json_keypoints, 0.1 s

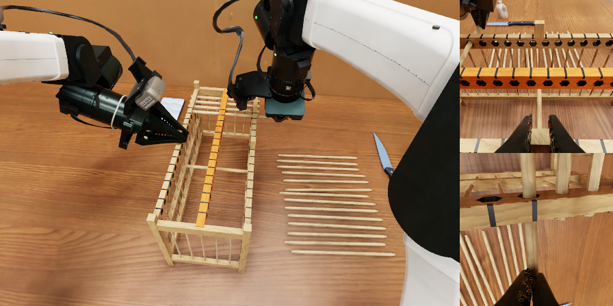R 437 -109 173, 31 -6 -95, 95 -2 31, 5. L 352 79 187, -3 -91 -41, -100 4 0, 12. Camera 23 -31 523, 66 3 -75, 7 -100 2
{"right": {"points": [399.9, -102.8, 287.0, 425.2, -109.2, 169.2, 448.7, -109.7, 176.9]}, "left": {"points": [355.7, 189.0, 235.6, 335.7, 79.9, 186.9, 367.7, 78.8, 186.9]}}

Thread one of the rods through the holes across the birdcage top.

{"right": {"points": [401.5, -79.9, 288.5, 428.4, -83.1, 171.2, 447.5, -83.6, 177.3]}, "left": {"points": [357.5, 189.0, 230.5, 341.8, 80.7, 180.3, 361.7, 79.8, 179.9]}}
